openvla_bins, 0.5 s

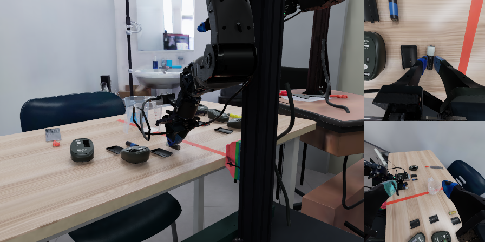R 75 -275 958, -88 38 -29, -41 -31 86, 91. L -23 59 864, -29 81 50, 72 -16 68, 13. Camera 289, 0 -97 -24

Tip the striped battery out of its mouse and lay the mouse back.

128 128 128 128 128 128 255 126 129 128 129 128 129 70
